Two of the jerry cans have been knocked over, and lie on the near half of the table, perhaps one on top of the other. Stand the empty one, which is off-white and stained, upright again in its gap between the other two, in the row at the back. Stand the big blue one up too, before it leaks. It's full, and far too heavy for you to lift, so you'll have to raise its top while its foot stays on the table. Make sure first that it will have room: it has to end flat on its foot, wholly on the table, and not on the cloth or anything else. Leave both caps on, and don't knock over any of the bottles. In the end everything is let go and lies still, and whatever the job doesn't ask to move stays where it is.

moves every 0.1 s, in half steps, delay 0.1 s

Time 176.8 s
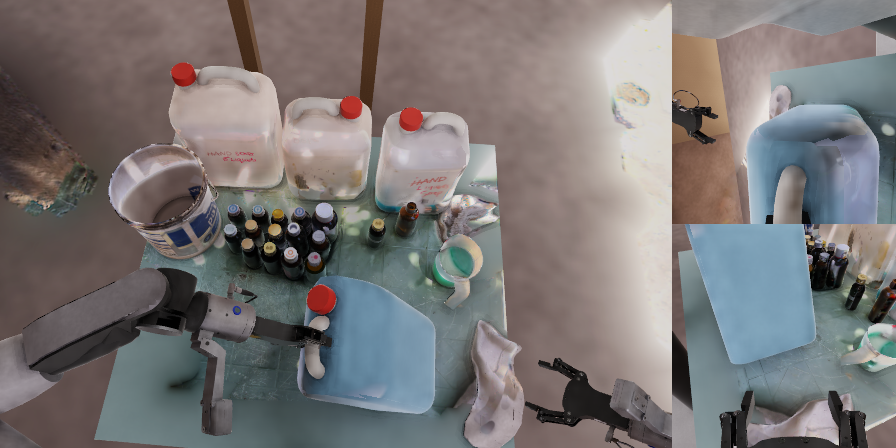C566 R588719270424551539545499589069e607665174 L495697284575565492435576508024e373661256

R506502500 L484530503497500510490
R504500500 L484530503497500510490
R502500498 L484530503497498510490
L484530503497498510490
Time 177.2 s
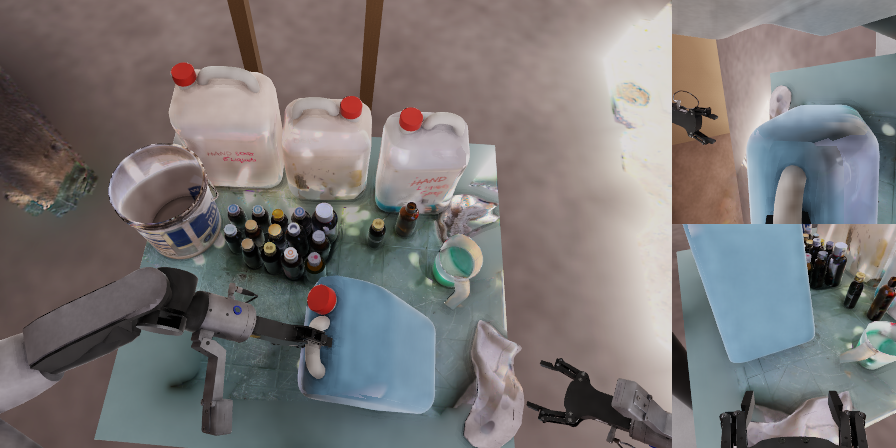C566 R589719270424551539546500589069e607665174 L496697284575565492435576508024e373661256

L482530503497498510490
L482530503497500510490
L482530503497500510490
R500500500500500500500 L506526500497500518490
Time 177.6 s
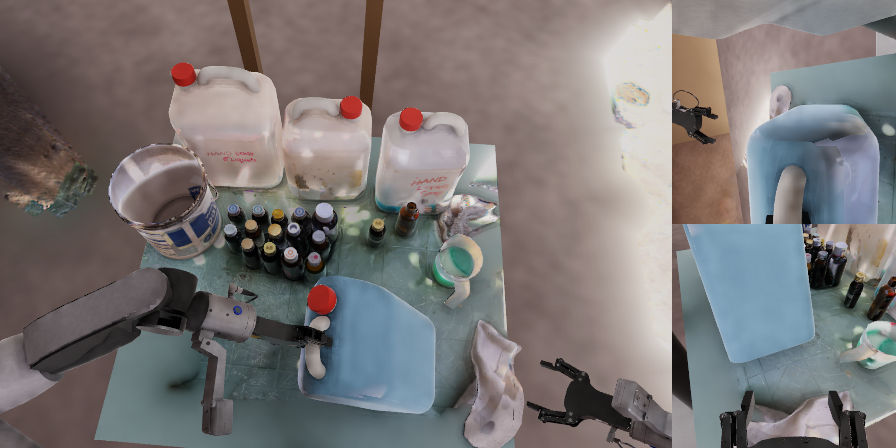C566 R589719270424552539546500589069e607665174 L495697284575565492435576508024e375660258

L530518498498500526490
L548518496498500532490
L554520496498500534490
L550522496498500534490
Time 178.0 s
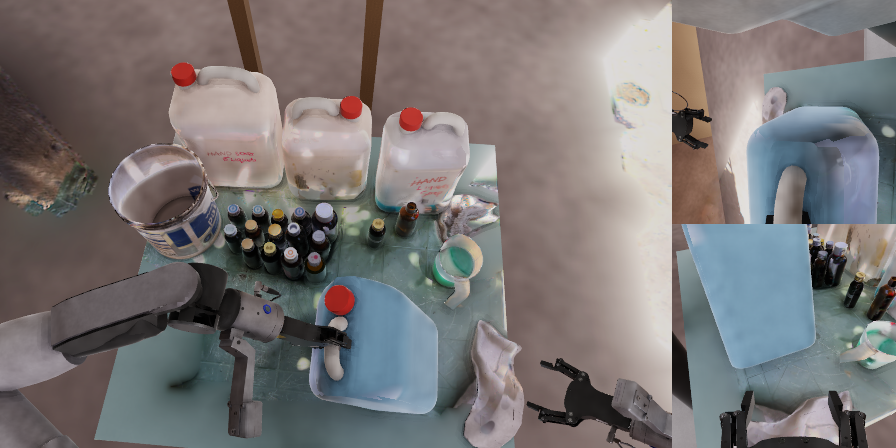C566 R589719270424552539546500589069e607665174 L507695283565575492425566508024e386655270

L548526496499500536490
L550530496499500538490
L538532499500500534490e599432539
L536536499501500536490e606424524
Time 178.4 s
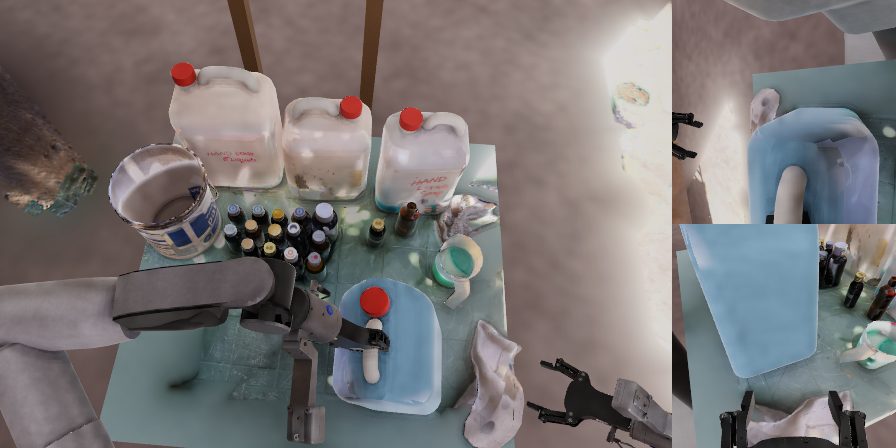C566 R589719270424552539546500589069e607665174 L520694281552585492415553508024e406645282

L538540499501500540490
L528540500501498538490
L514540503501498536490e592448495
L506542504500498534490e583444486
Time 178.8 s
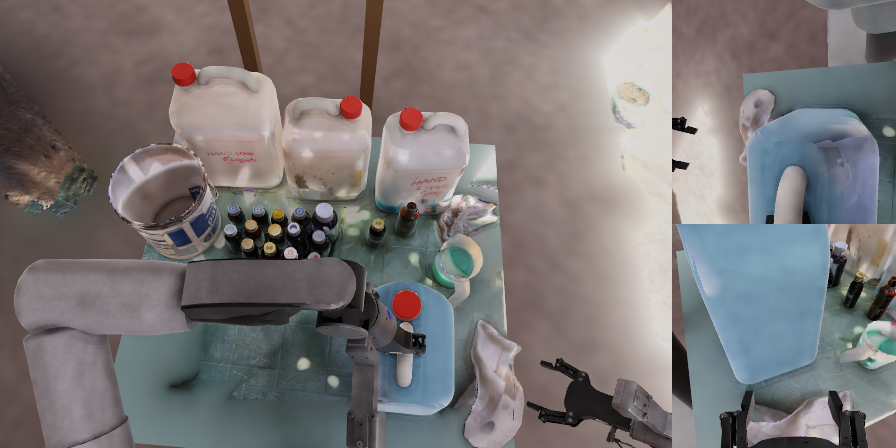C566 R589719270424552539546500589069e607665174 L532695280538592493408539508024e425634284

L500540506504500532490
L490540507502500528490
L484538507502500526490
L480536507500498524490e543468479
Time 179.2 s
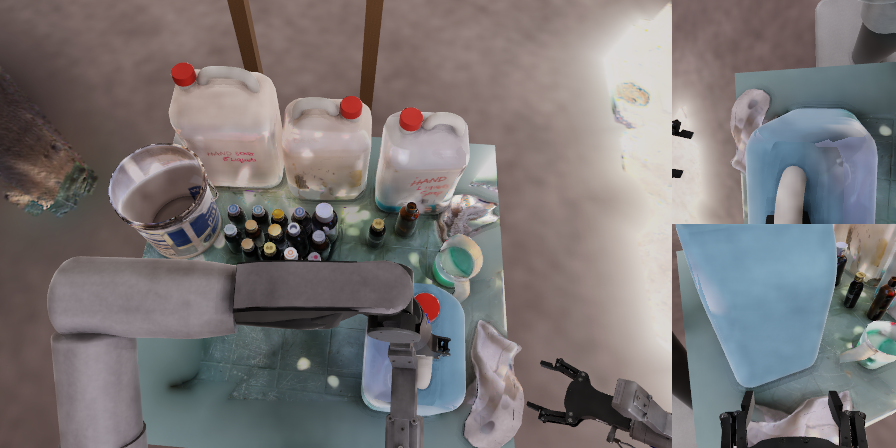C566 R589719270424552539546500589069e607665174 L539696279529595494405530509024e437626282

L473536508500498522490e528462476
L473536508503498520490
L500500500500500500490
L500500500500500500490
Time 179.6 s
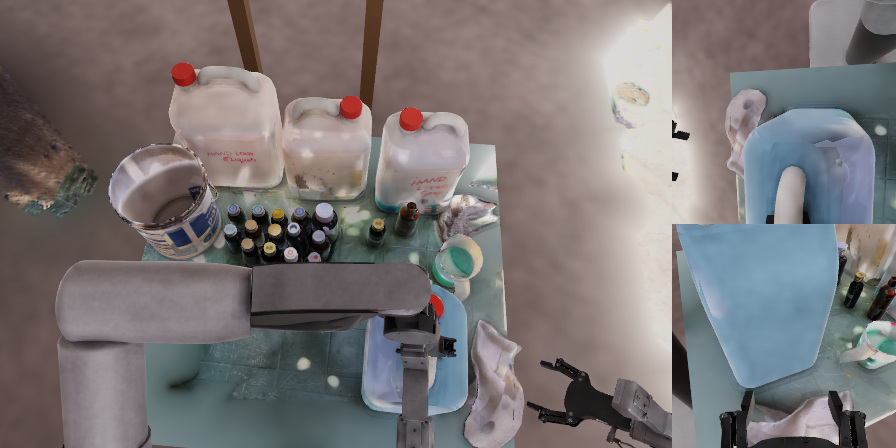C566 R589719270424552539546500589069e607665174 L539696279528596495404528509024e440624280

L494504502
L494504504
L492504505
L490504507
L488504507
L490504507
L490504507
L490504507
L490504507500500504517
L490504507500500504517
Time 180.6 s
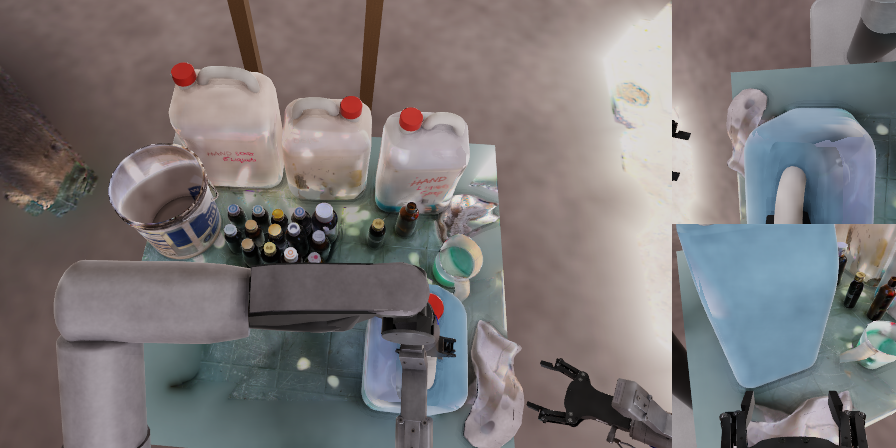C566 R589719270424552539546500589069e607665174 L539696279528596494405529510031e439624280

L490504507498498504515
L487508511500496506500
L489510511
L489510511
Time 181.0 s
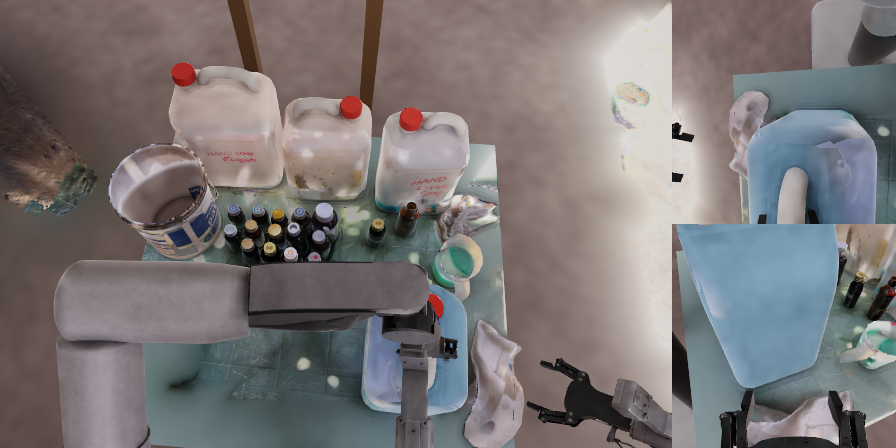C566 R589719270424552539546500589069e607665174 L539696279529596494405529510039e439624280

L489510511
L479476512500498504516
L471442514500498504516
L473406518502498500525e475446462
L471394518504498500517e476436450
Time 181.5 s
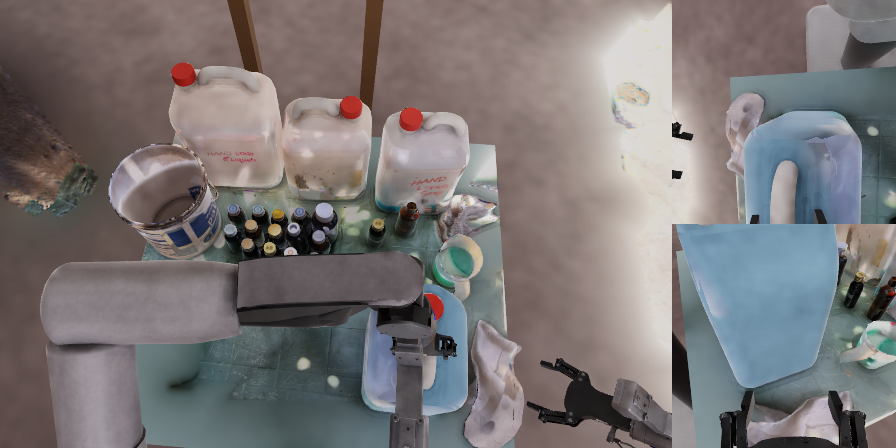C566 R589719270424552539546500589069e607665174 L535683278527596492404528510064e436620277

L478436524506496502510
L489480519
L493502511
L493502509
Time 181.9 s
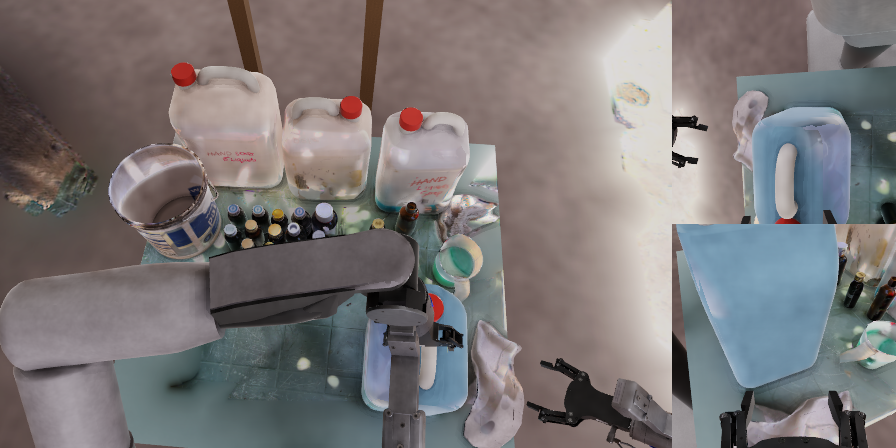C566 R589719270424552539546500589069e607665174 L533678280528596493405528510070e435615273

L495502508
L495500508
L496500506
L498500504
hold
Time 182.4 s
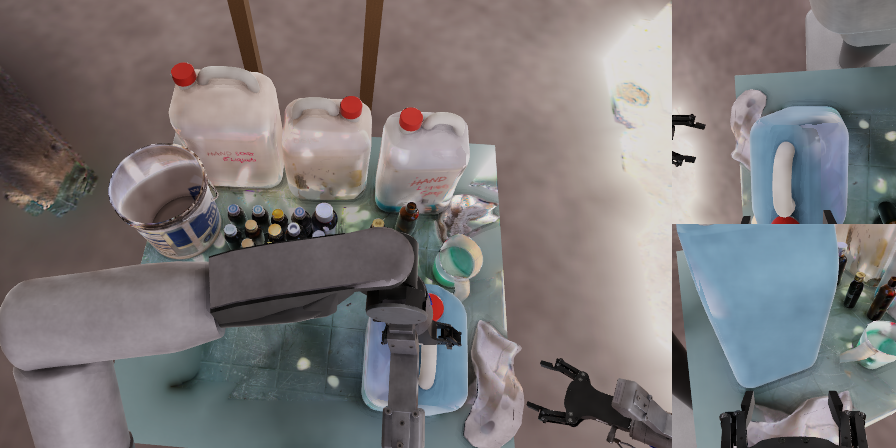C566 R589719270424552539546500589069e607665174 L533678281527596494404527509070e435615273

hold
hold
hold
hold
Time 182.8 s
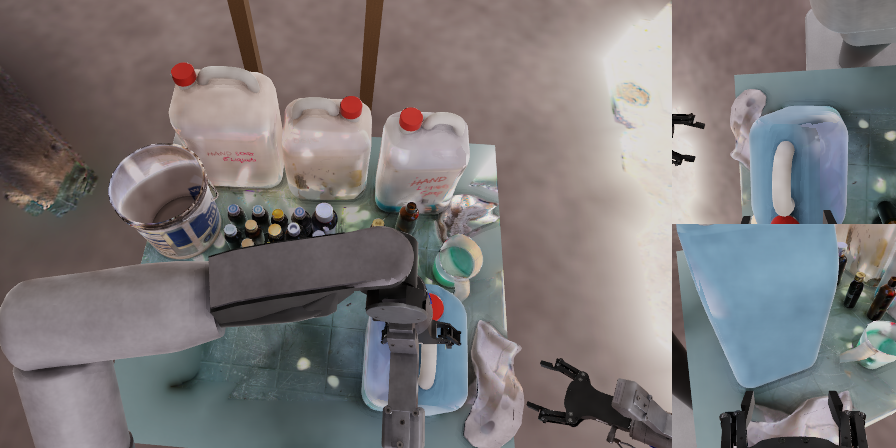C566 R589719270424552539546500589069e607665174 L533678281527596494404527509070e435615273

hold
hold
hold
hold
